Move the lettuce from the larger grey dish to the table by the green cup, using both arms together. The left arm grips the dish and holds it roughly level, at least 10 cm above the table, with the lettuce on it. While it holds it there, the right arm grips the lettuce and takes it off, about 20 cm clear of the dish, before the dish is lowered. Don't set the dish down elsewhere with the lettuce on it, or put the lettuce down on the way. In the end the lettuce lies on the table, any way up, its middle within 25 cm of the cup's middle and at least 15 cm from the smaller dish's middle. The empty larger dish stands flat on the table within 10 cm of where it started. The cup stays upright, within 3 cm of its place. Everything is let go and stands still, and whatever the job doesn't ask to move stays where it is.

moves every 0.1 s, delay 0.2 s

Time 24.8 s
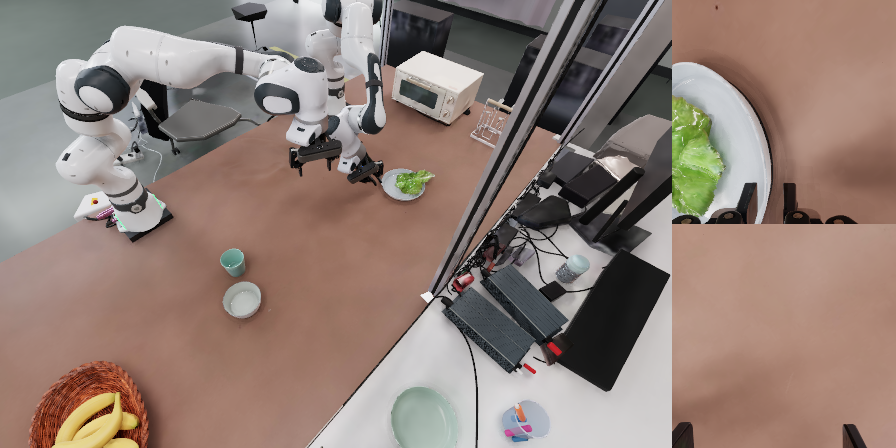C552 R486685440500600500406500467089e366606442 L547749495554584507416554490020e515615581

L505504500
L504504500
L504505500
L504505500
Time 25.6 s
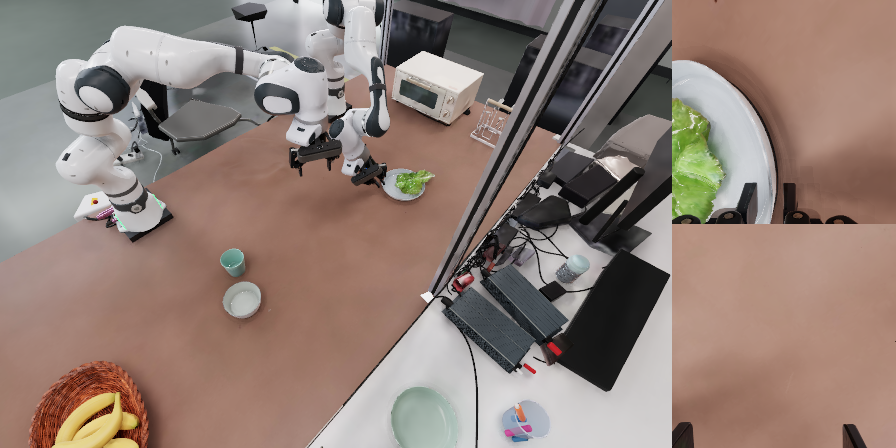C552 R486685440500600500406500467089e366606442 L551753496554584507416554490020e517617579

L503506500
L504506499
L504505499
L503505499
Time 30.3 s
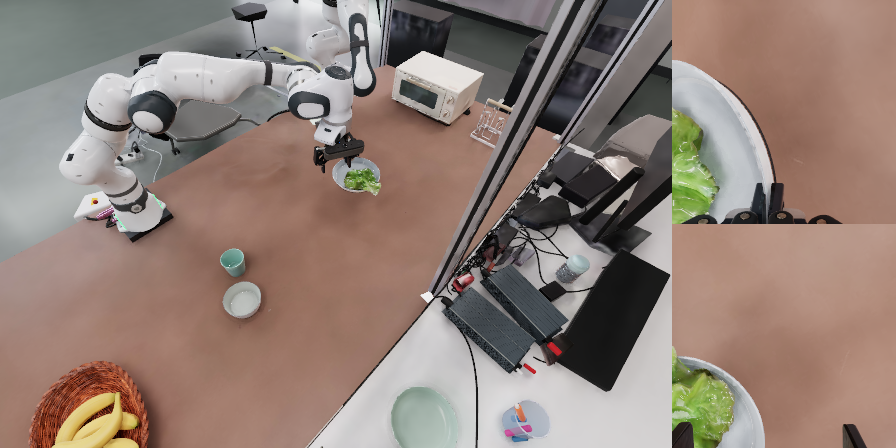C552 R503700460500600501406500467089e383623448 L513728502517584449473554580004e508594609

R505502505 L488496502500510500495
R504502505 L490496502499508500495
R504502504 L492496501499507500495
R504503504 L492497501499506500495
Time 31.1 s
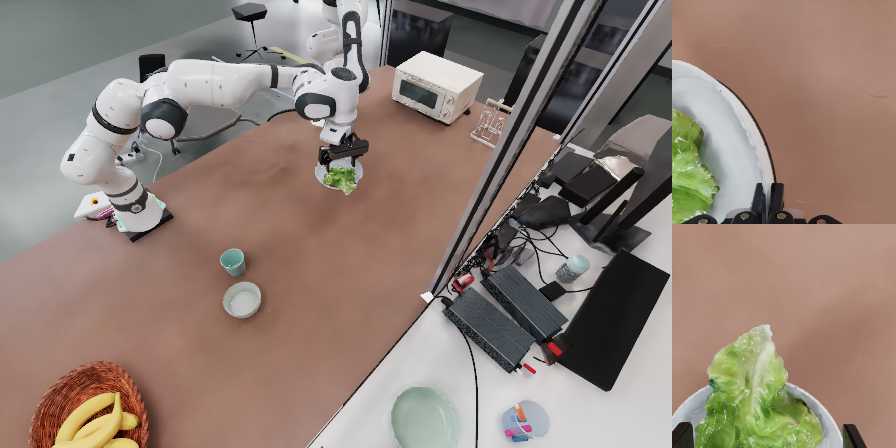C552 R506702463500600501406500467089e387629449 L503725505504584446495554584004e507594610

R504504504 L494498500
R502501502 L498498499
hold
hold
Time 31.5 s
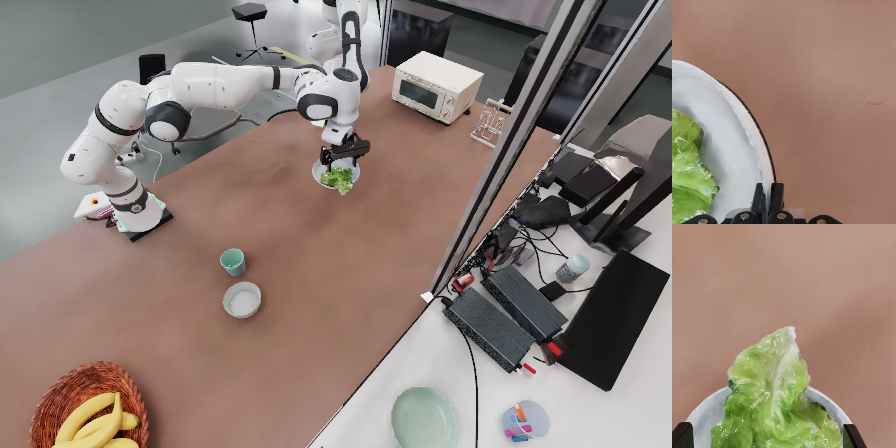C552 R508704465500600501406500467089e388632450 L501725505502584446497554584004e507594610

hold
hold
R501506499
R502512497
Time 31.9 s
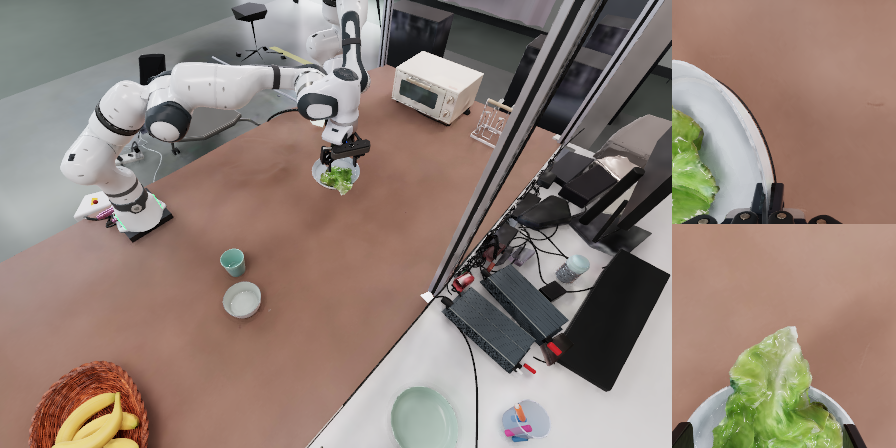C552 R508703465500600501406500467089e388632450 L501725505502584446497554584004e507594610

R505522494
R507528492
R507530491
R506528493
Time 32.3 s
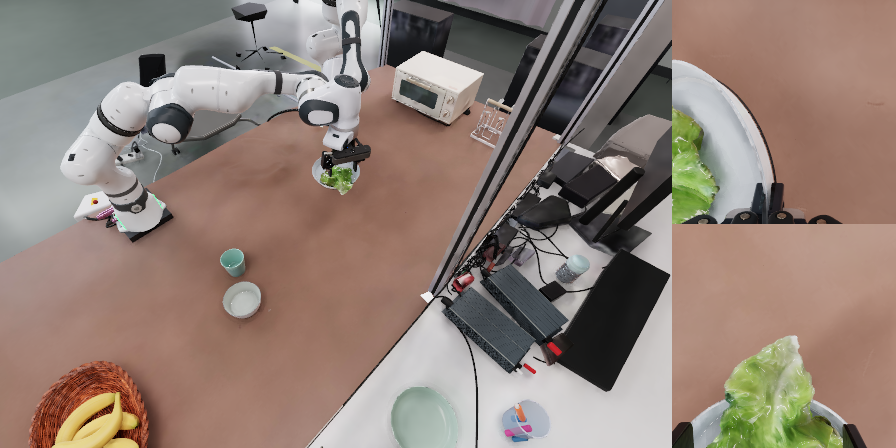C552 R508709463499600500406499467089e389634450 L501725505502584446497554584004e507594610

R504516496
R502513499
R501512500
R501516500
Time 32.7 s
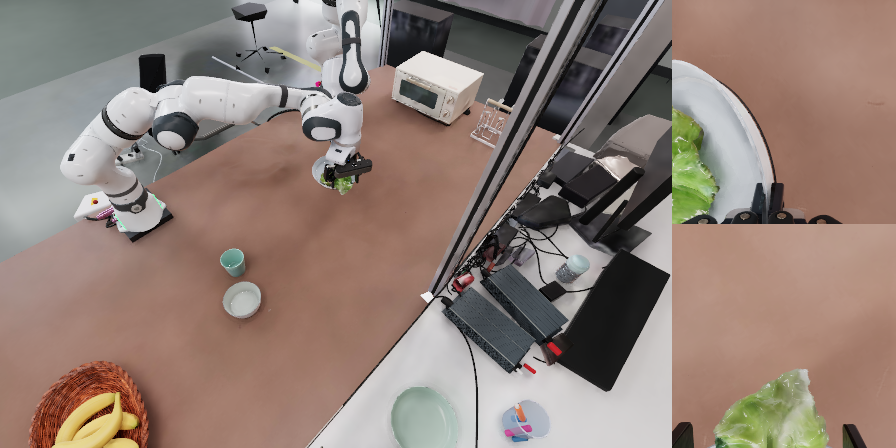C552 R510719460499600500406499467089e391638449 L501725505502584446497554584004e507594610

R501515499
R501507500
R501505500
R501506500
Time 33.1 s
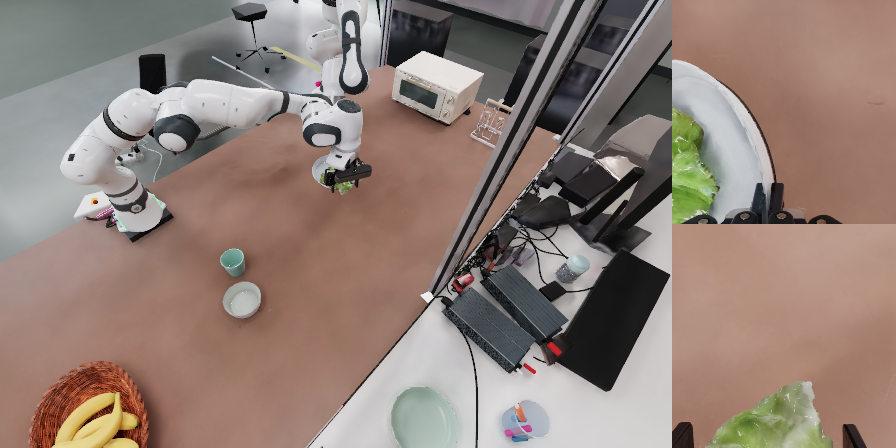C552 R510725460499600500406499467089e392640449 L501725505502584446497554584004e507594610

R501508500
R501508500
R500505500
R500502500500500500460
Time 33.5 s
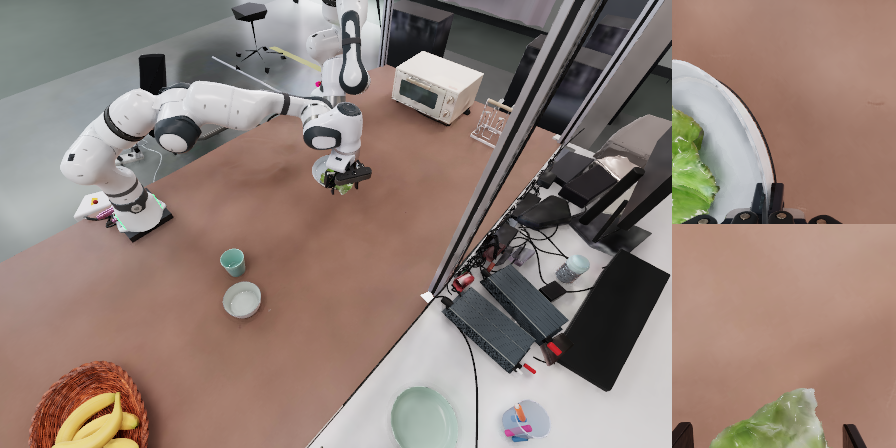C552 R510727460499600500406499467089e392640449 L501725505502584446497554584004e507594610

R501500500500500500460
R501499500500500500460
R500499501500500500460
R500499501500500500460
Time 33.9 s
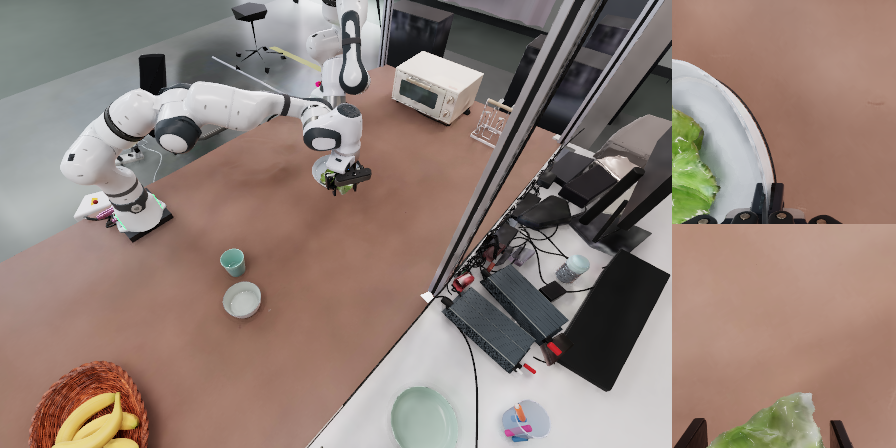C552 R510728460499600500406500467072e392640449 L501725505502584446497554584004e507594610

R500499500500500500460
R500499500500500500460
R500499500500500500460
hold
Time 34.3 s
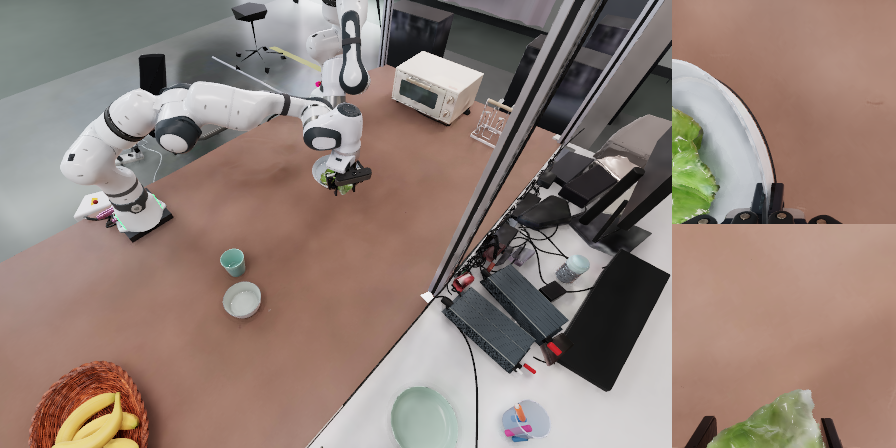C552 R510728460499600500406499467066e392640449 L501725505502584446497554584004e507594610

hold
R500490500
R499481500
R493471494
R487469488
R488478488
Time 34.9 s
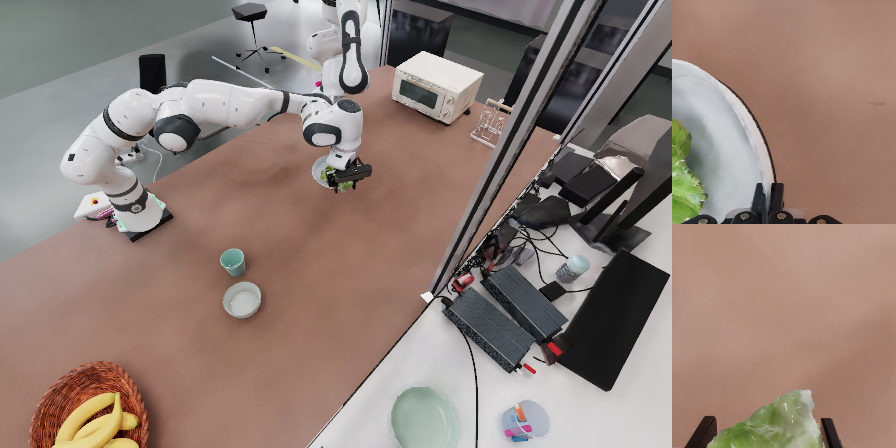C552 R510723460500600500406500467066e391638449 L501725505502584446497554584004e507594610

R484486486
R480492483
R475493476
R474494475
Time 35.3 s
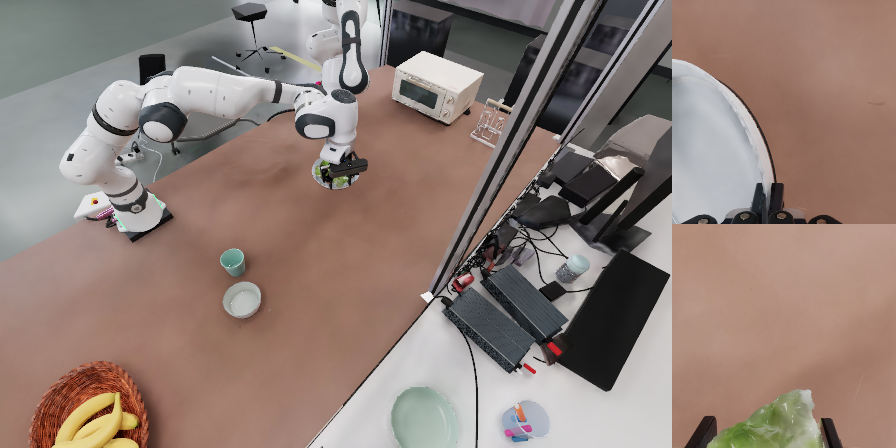C552 R505714454499600500406499467066e386628446 L501725505502584446497554584004e507594610

R474500478
R475503478
R475502477
R475503476
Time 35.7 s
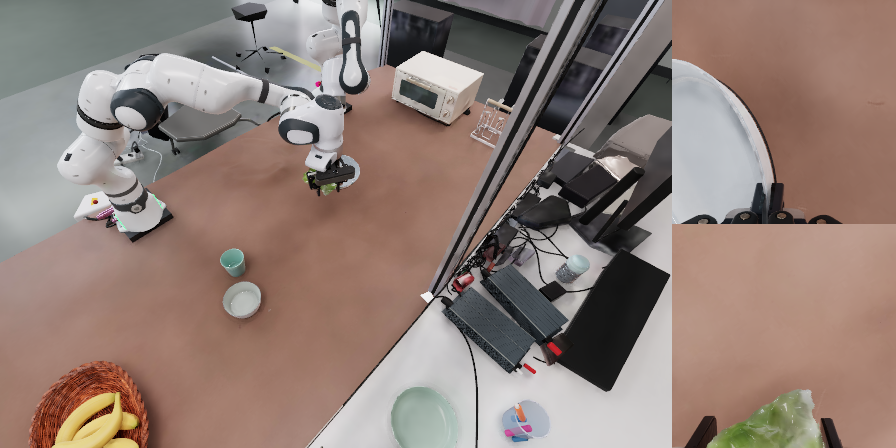C552 R494712444499600500405499467066e378617443 L501725505502584446497554584004e507594610

R475507478
R476510479
R477513479
R477514479
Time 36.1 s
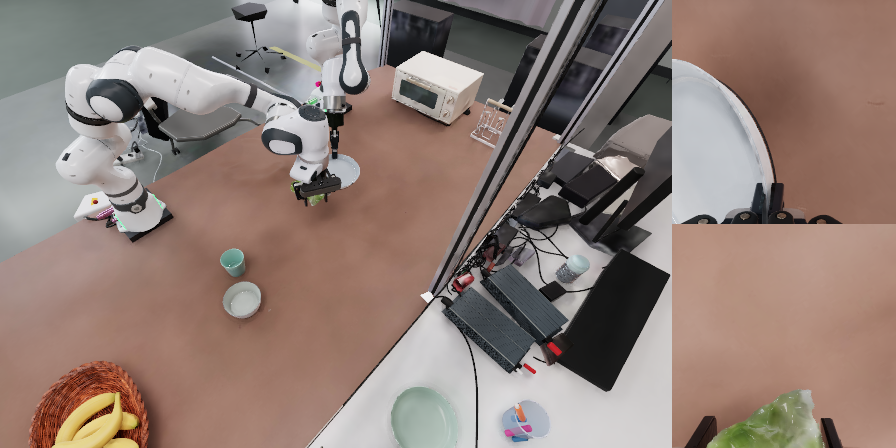C552 R484714433499600500405499467066e371610440 L501725505502584446497554584004e507594610

R478517480
R480519482
R482522483
R482523483
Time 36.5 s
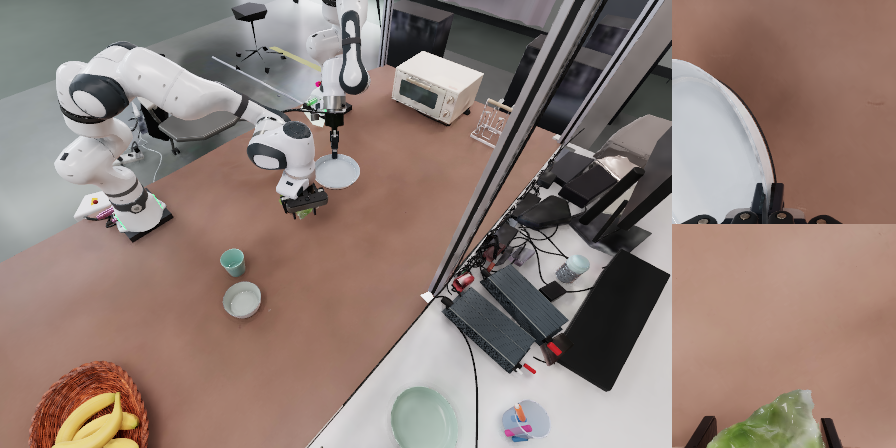C552 R475721424499600500405499467066e367606438 L501725505502584446497554584004e507594610

R482523484 L505500501
R482523484 L511500502
R484524485 L522500504
R484525485 L529500505
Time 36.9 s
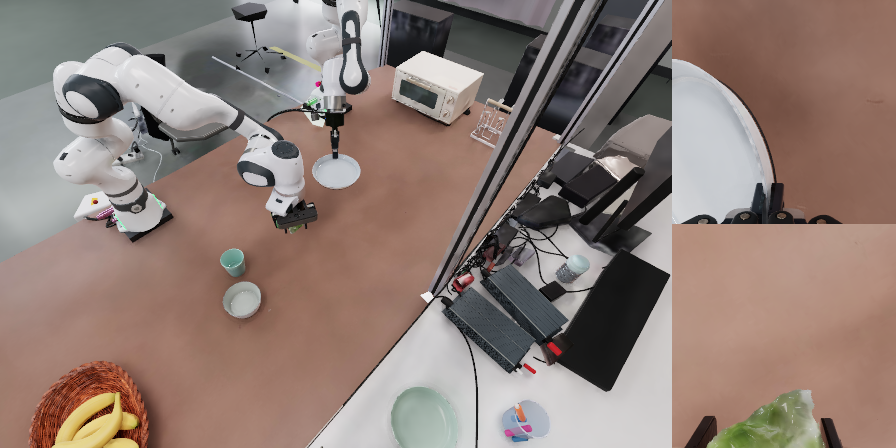C552 R467731417499600500405499467066e366606435 L502725505502584446497554584004e508594610

R486528487 L533500505
R488529488 L532499505
R491530489 L531499505
R492531491 L532500505
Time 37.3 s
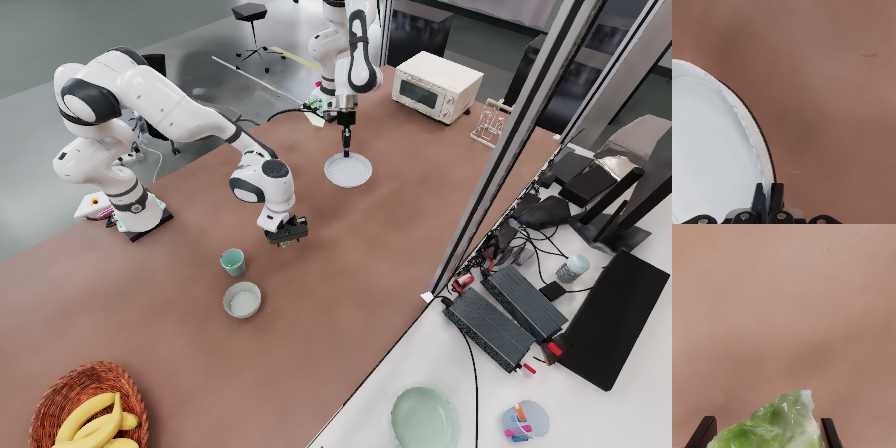C552 R461741411499600500405499467066e367607433 L514725508502584446497554584004e513595611

R495529495 L532500505
R497526497 L531500505
R500518499 L531499505
R501514499 L531499505
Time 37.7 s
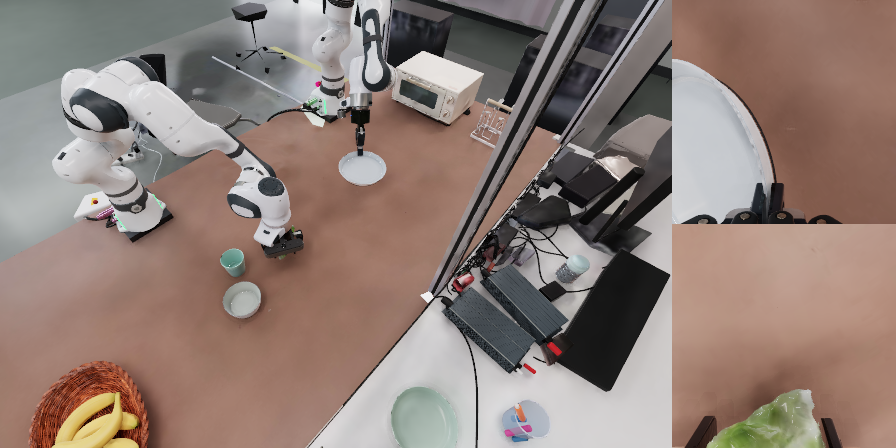C552 R457754407499600500405499467066e370612430 L528725510502584446497554584004e521596613

R502509500 L531500505
R501507500 L532501505
R501503500 L532500505
L532500505
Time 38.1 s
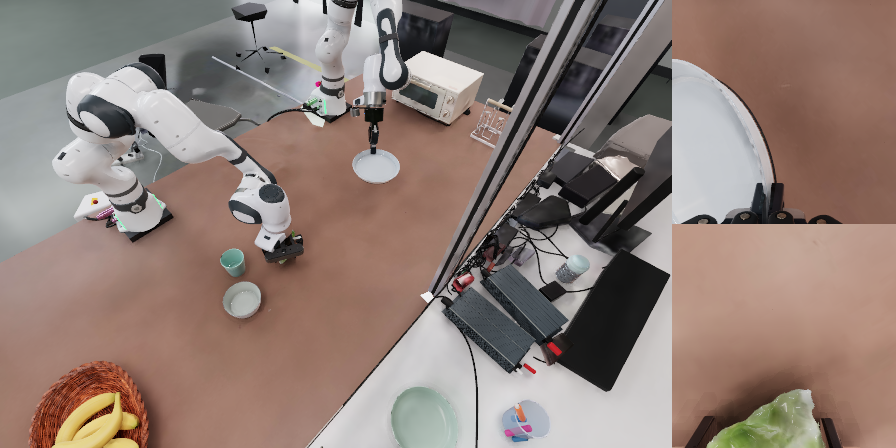C552 R457759407499600500405499467065e373614429 L542725513502584446497554584004e528598615

L532500505
L532500505
L532501505
L532501505
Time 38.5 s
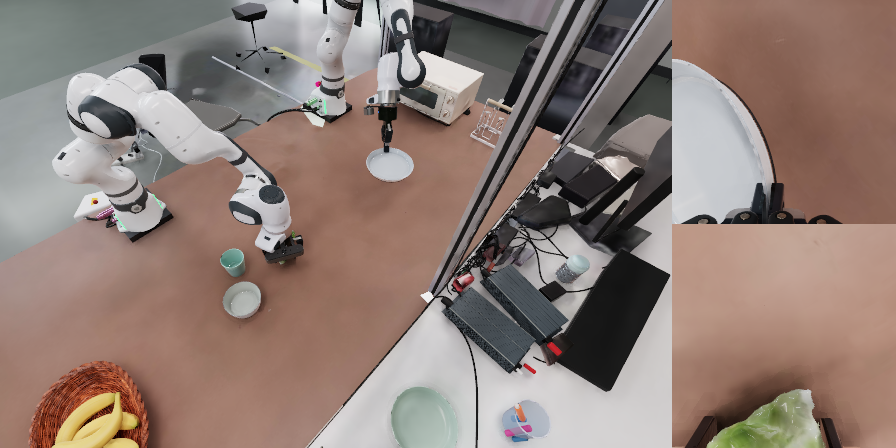C552 R457760407499600500406499467065e373615429 L556725516502584446497554584004e534601616

L530507505
L528513504
L521523503
L515529501
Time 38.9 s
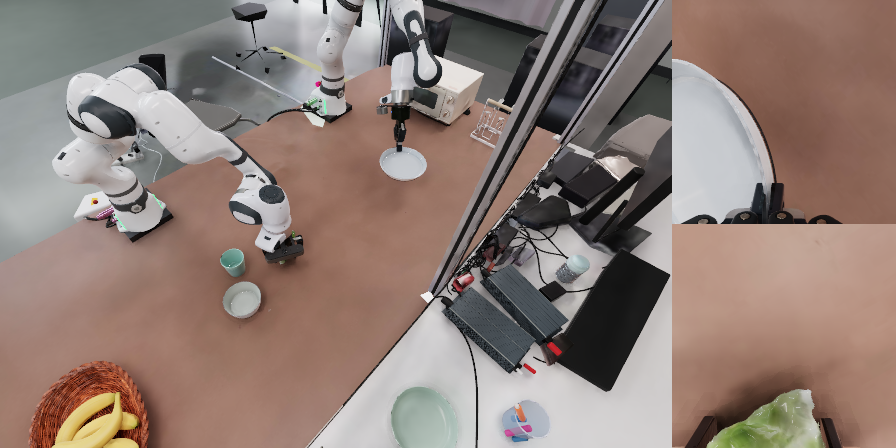C552 R457760407499600500406500467065e373615429 L569727518502584446497554584004e541605616

L507533500
L502533499
L500531499
L500527499
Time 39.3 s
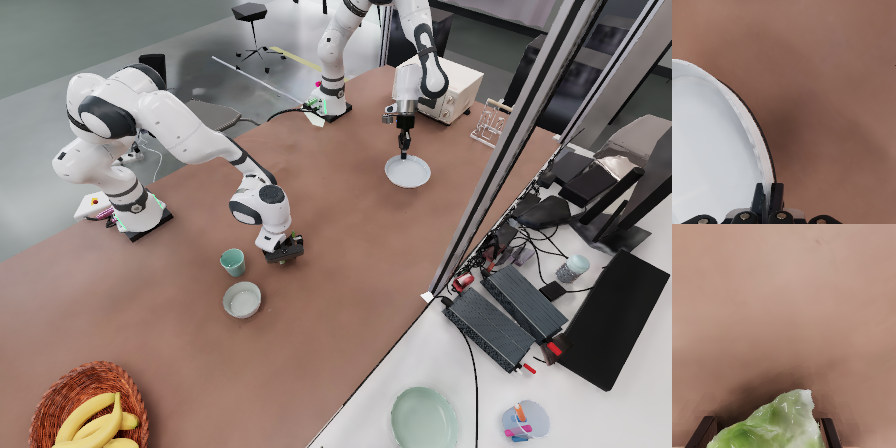C552 R457760407499600500406500467065e373615429 L574739519502584446496554584004e551612616

L500520499
L500515498
L500512499
L500512499
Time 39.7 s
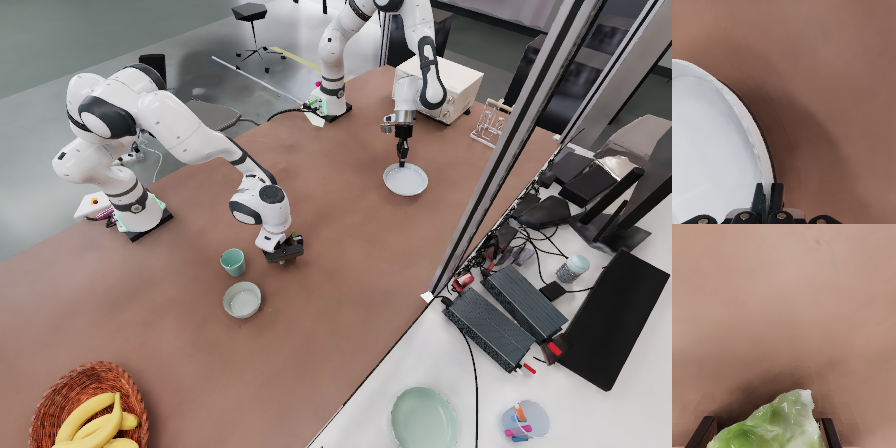C552 R457760407499600500406500467065e373615429 L574749519502584446496554584004e558619617

L500510500
L501508499
L500507499
L500507499
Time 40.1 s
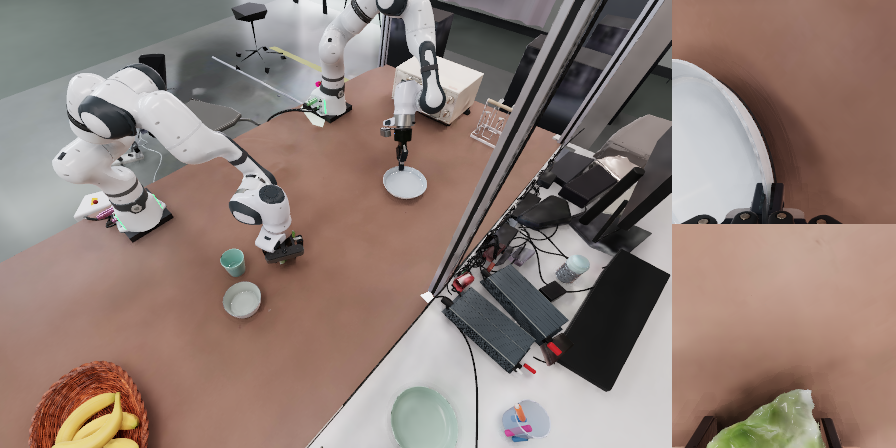C552 R457760407499600500406500467065e373615429 L574754519502584446496554584004e560622617

L499506500
L500505500
L500505499
L500504499
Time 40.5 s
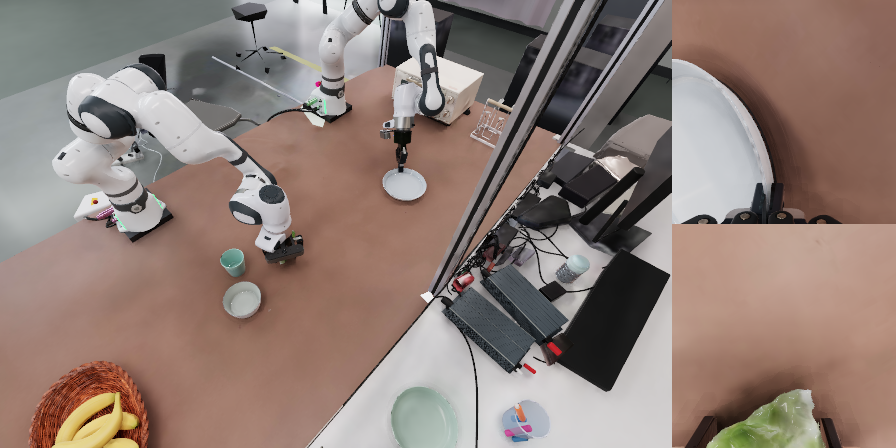C552 R457760407499600500406500467065e373615429 L574756519502584446496554584004e562624617

L500502499
hold
hold
R500500500500500500524 L500501501500501499518
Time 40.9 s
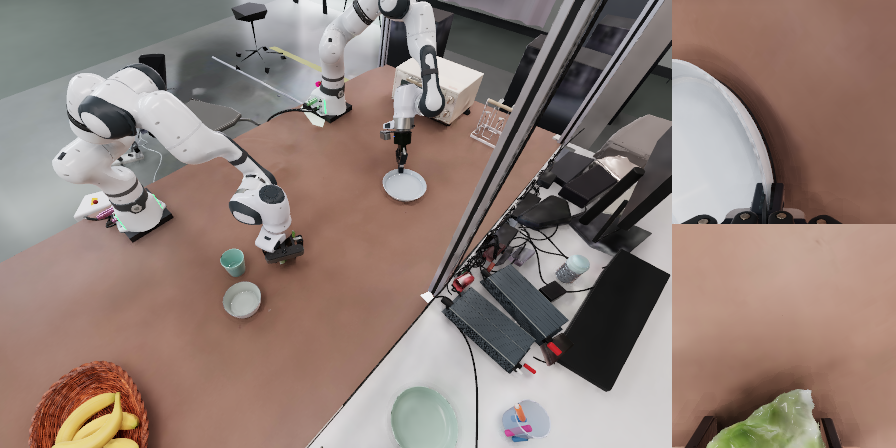C552 R457760407499600500406500467065e373615429 L574757519502584446497554584004e562625618

R500500500500500500524 L500501501500501499518
R500497500500500500524 L499498502500500500517
R500494500500500500517 L499496503500500500508
R499485500500500500508 L499489507
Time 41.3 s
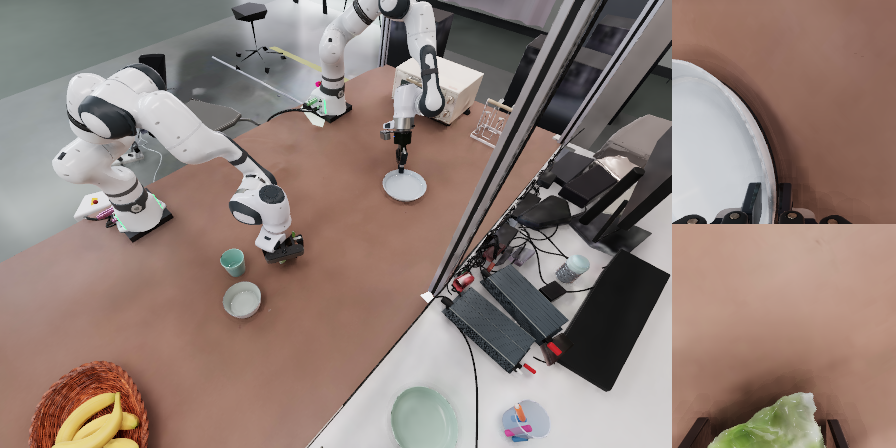C552 R457760407499600500406500467077e373614429 L574757519502584446497554584018e562625618

R498478501 L499483511
R498468501 L499473513
R498464502 L499466513
R498456501 L499456508
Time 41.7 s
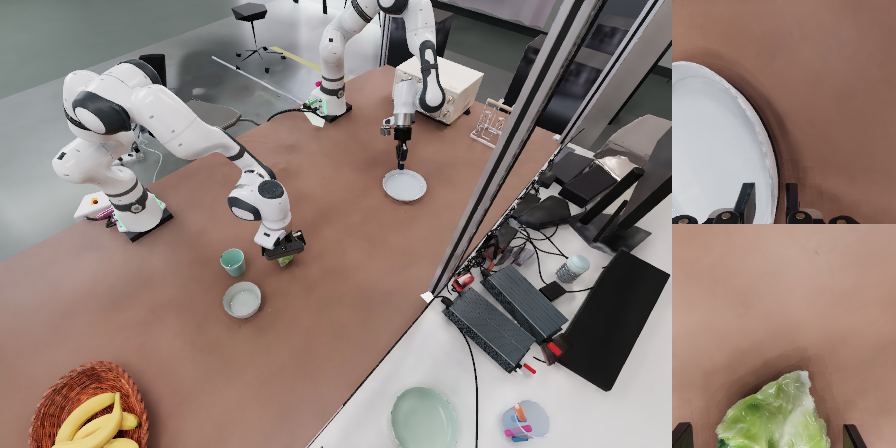C552 R458753407500600500406500467089e370611430 L574752522502584446497554584022e560621620

R497451501 L499450503
R497458501 L499457500
R497469502 L499469500
R499489502 L499489501
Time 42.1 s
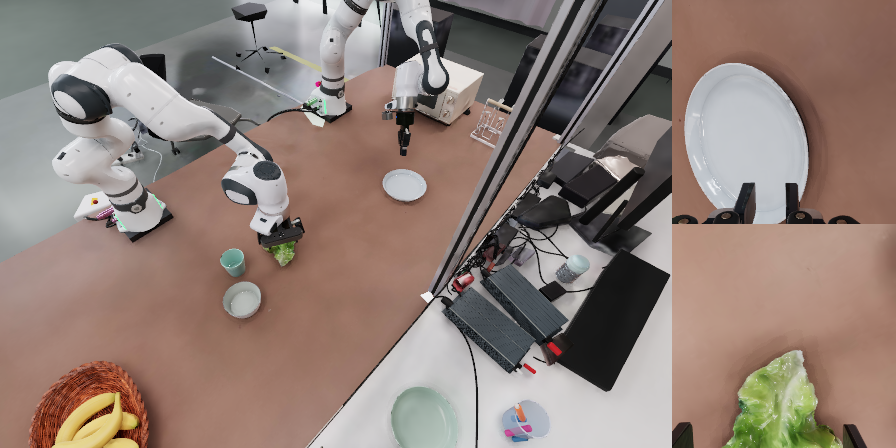C552 R458735406500600500406500467089e363604433 L574734524502584445498555584022e550610622

R499498501
L500502501
hold
hold
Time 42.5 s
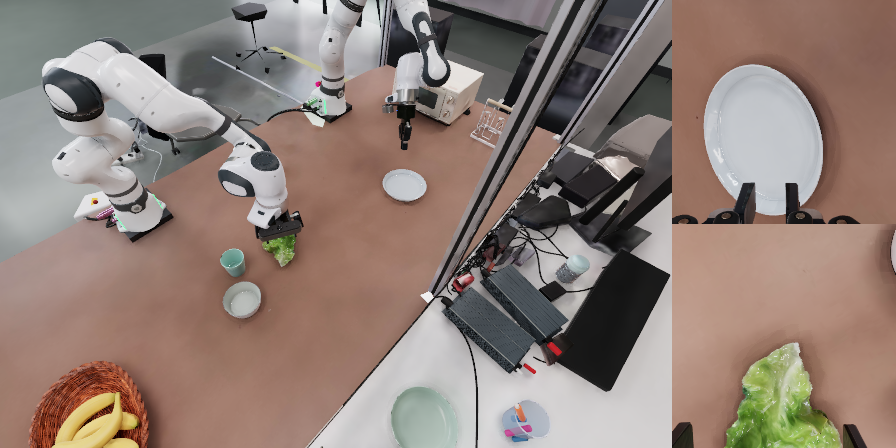C552 R457730407500600500406500467089e359602434 L574729524502584446497554584022e545606621

hold
hold
hold
hold
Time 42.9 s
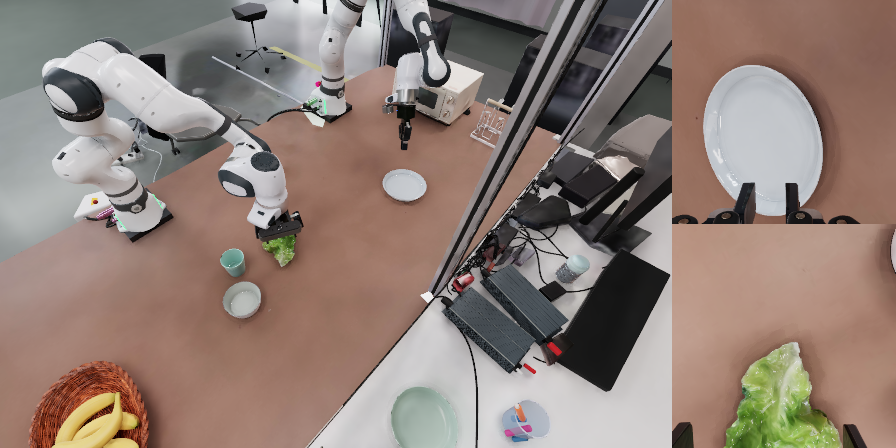C552 R457730407500600500406500467089e359602434 L574729524502584446498554584022e545606621

hold
hold
hold
hold
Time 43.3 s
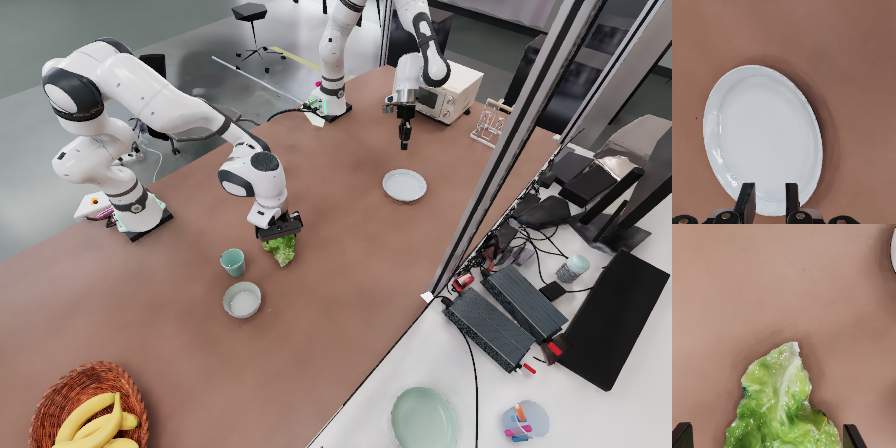C552 R457730407500600500406500467089e359602434 L574729524502584446498554584022e545606621

hold
hold
hold
hold
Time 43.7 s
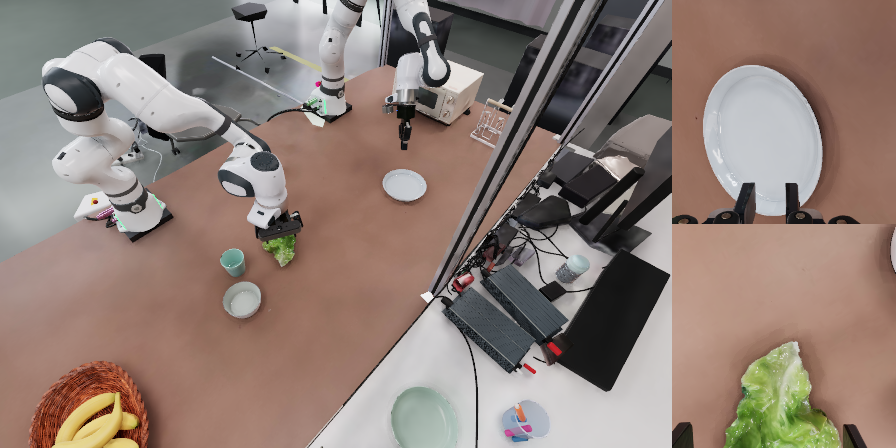C552 R457730407500600500406500467089e359602434 L574729524502584446498554584022e545606621

done
